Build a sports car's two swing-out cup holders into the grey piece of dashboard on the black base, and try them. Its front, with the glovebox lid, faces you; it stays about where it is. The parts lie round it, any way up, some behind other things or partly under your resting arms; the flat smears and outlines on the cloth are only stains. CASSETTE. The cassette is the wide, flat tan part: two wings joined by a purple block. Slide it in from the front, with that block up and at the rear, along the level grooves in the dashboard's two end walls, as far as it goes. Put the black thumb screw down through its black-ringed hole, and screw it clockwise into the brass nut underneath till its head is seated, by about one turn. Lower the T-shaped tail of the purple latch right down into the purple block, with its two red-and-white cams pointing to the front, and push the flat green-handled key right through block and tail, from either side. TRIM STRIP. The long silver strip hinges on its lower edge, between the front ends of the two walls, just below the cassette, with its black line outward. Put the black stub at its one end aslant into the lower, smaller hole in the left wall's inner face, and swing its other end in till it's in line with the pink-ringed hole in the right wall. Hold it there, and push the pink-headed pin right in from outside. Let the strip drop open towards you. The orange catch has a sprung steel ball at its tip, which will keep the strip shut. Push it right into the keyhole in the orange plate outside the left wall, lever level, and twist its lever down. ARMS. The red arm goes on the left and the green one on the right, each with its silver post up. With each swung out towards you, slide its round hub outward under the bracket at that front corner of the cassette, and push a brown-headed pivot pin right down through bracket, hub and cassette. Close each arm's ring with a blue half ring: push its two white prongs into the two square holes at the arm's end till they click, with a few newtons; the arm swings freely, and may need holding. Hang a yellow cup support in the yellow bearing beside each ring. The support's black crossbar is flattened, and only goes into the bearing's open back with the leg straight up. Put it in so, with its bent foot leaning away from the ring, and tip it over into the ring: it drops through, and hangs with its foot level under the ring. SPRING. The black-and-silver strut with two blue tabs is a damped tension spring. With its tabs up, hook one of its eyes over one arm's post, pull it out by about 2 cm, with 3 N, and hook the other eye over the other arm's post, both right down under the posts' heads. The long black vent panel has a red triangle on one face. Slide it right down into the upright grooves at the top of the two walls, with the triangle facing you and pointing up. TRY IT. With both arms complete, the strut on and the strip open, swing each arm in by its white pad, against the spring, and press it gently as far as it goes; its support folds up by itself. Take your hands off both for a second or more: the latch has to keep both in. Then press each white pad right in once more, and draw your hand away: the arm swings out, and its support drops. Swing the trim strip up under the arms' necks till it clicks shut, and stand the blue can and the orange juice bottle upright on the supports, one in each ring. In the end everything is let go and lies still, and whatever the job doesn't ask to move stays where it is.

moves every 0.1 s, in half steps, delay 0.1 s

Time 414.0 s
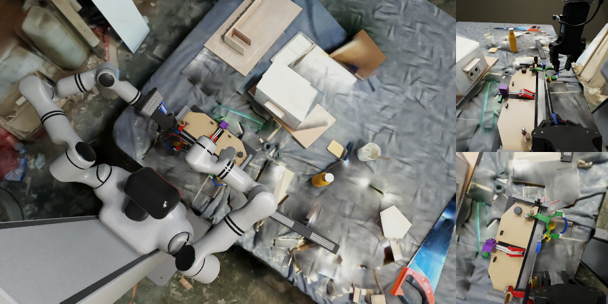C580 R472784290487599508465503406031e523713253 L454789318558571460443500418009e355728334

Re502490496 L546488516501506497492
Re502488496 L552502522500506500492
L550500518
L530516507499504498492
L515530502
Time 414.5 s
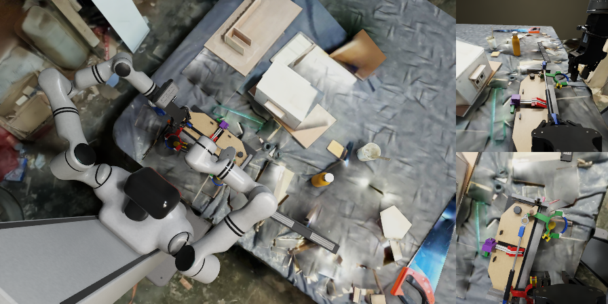C580 R472784290487599508465503407031e524712252 L466788324557571458440500420009e368731340

L510532501500502500492
L510522501
L508518502e513524499
L507516500e512522500
L506514498498502501492
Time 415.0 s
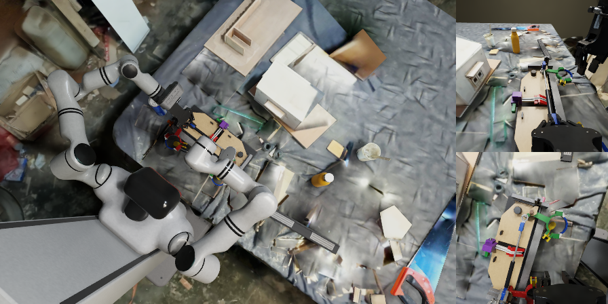C580 R472784290487599508465503406031e524712252 L467794324556571458439501420009e371735340

L506514501
L506512501
L504514500
L504508500
Re502490496
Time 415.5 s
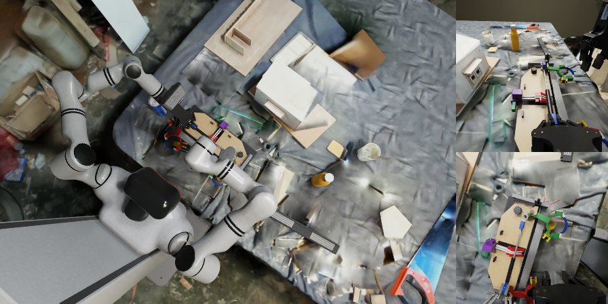C580 R472784290487599508465503406031e524712252 L468797325555571457439499421009e373737340

Re502490496
hold
hold
hold
L502504499503500501492
L502508496504500502492
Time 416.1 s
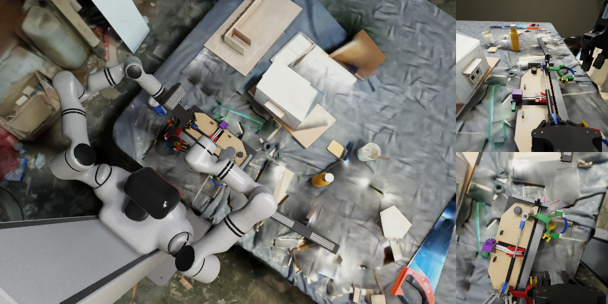C580 R472784290487599508465503406031e524711252 L468798325555571457439500421009e374738341

L501508497503500505492
L502508499504500507492
L500506500505502504492
hold
hold
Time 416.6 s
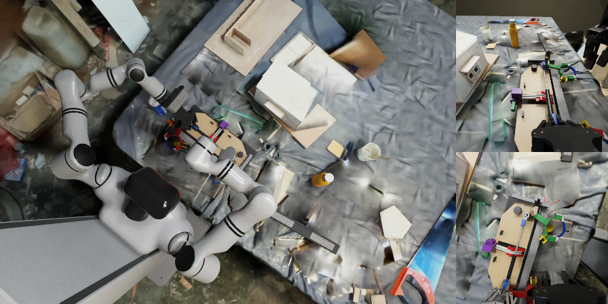C580 R472784290487599508465503406031e524711252 L469799324553574459438500421009e375737341

hold
L493500504
L490498506
L488500508
L488500508
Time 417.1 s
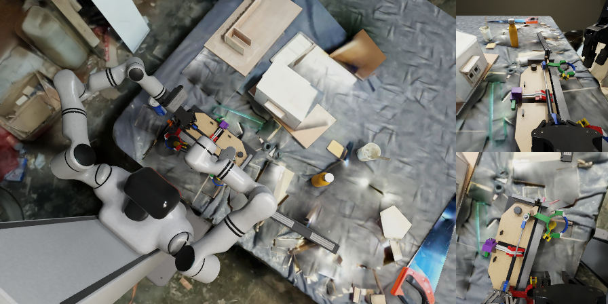C580 R472784290487599508465503406031e524711252 L468799325553574459438501422009e375736341

L487500509498498501492
L486500511
L486500511
L488498510
L491500508
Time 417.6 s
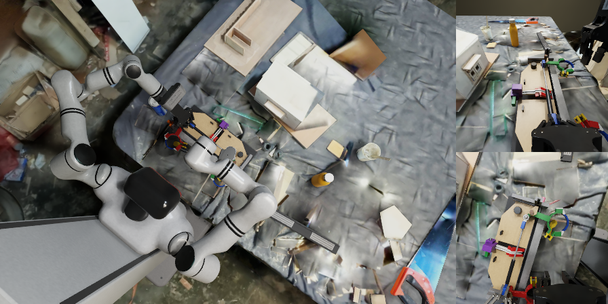C580 R472784290487599508465503406031e524711252 L466799326553574459438500421009e373736341

L495500503
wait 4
L498504501
L500506500498500497492
L502510499497500495492
L502510499495500496492
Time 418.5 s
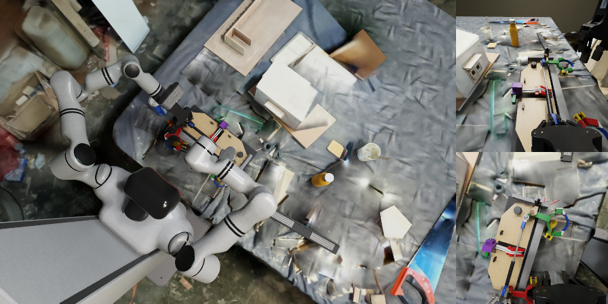C580 R472784290487599508465503406031e524711252 L465800327554573458438501421009e372737340

L502510499
L500508500495500496492
L500510500497500495492
L499510498495500496492
L502506499
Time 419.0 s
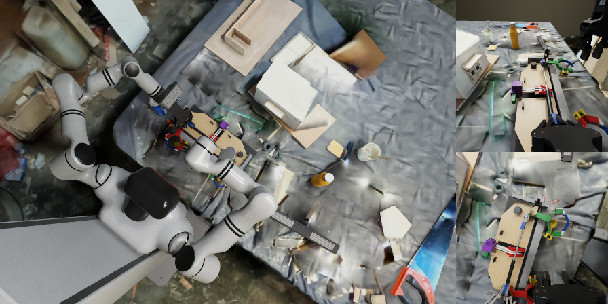C580 R472784290487599508465503406031e524711252 L465802327556570456438500421009e372740339

hold
hold
hold
L499502498500500500514
L499500498500500500509
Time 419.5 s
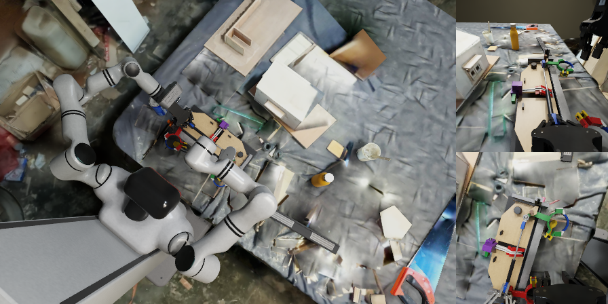C580 R472784290487599508465503406031e524711252 L465802327557569455438500421010e372741339

L500500500500500500507
hold
hold
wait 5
L490488506
L479474516
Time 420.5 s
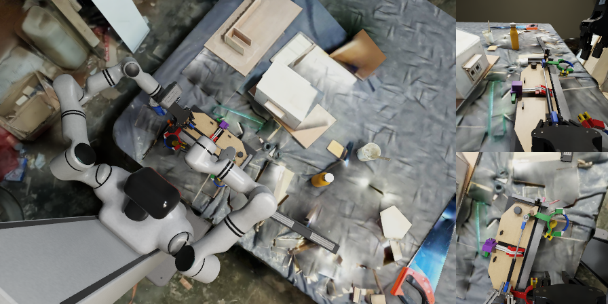C580 R472784290487599508465503406031e524711251 L465802327557569455438500422018e371741339

R525510484500502500524 L479472518
R549518469499502498524 L482480516
R562522463499504498515 L483482514
R542514476 L488488510
R543514477499504498500 L495494503
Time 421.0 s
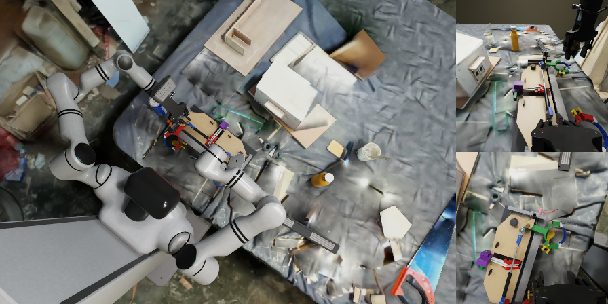C580 R481787284488599507464502407054e530713245 L460796331557569455438500422018e369737339

R551518472499504498500
R563522465498506497500
R543516475
R542514476
R552518469500502500500
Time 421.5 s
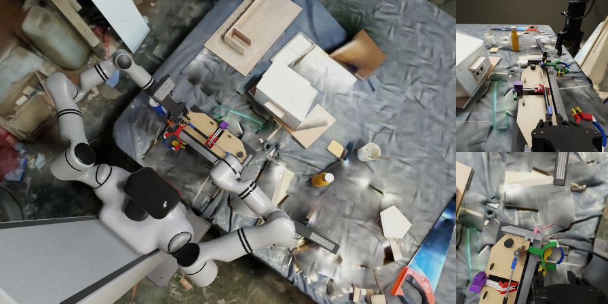C580 R492791277489599506462501407054e536715234 L460796331556569455438500422018e369737339

R563522465498506497500
R543516477499506498500
R542516476
R552518469501504497500
R563522462498506497500
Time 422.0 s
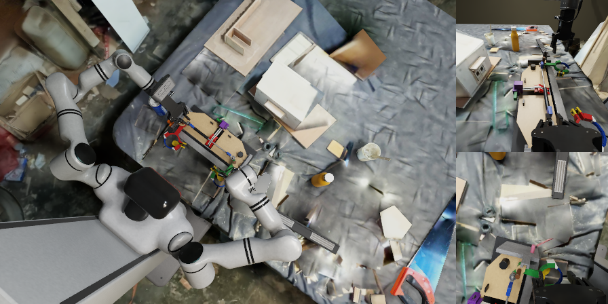C580 R504796269490599505461501408054e540717222 L460796331557569455438500422018e369737339

R542514476
R543516475499506498500
R553518471501504497500
R563522462498506497500
R543514475499506498500
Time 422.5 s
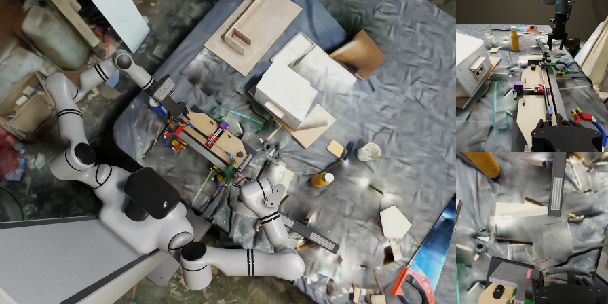C580 R517801261492600504460501409054e542718209 L460796331557569455438500422018e369737339

R543516475499506498500
R554520470501504497500
R563522462498506497500
R542514473
R543514475499504498500
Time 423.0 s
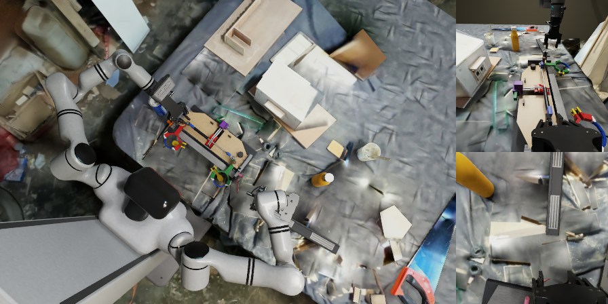C580 R529805254494600503457500410054e541719199 L460796331557569455438500422018e369737339

R553520468501504497500
R562522460498506497500e493516464
R544514472e495514477
R539518472499506498500
R548522467
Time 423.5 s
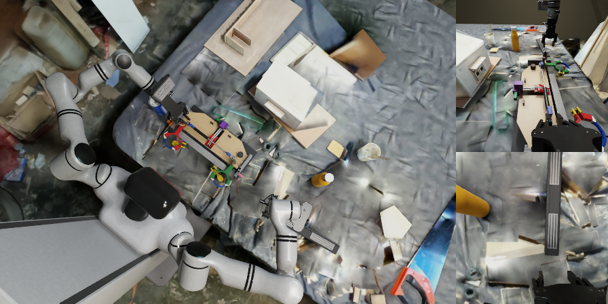C580 R541810246496600503456501410054e540720193 L460796331557569455438500422018e369737339

R561522458498506497500
R544514472498506497500
R542516473
R552520467499502498500
R553524461496506498500
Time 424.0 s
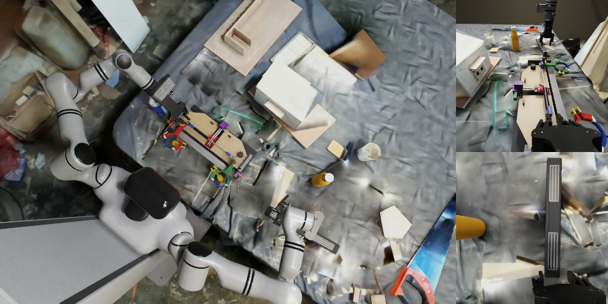C580 R553814239498600502454501411054e539722188 L460796331557569455438500422018e369737339

R537518472
R531516478
R530514481
R526514481500504500500
R521512484
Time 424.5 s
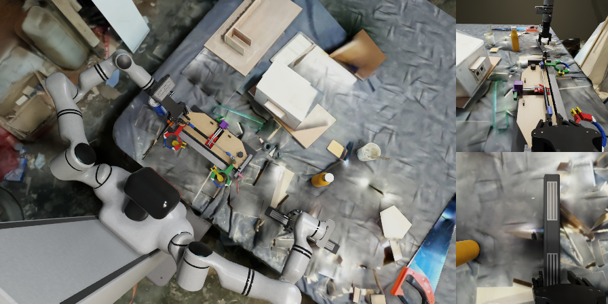C580 R563818232499600501452500412054e538724187 L460796331557569455438500422018e369737339

R516510485
R511508488499502498500
R509508492
R511508491
R512506490
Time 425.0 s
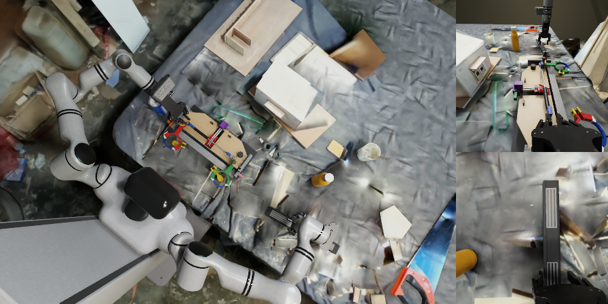C580 R567819230500600501452501412054e538725187 L460796331557569455438500422018e369737339

R512506490
R507506493
R501504497
hold
hold
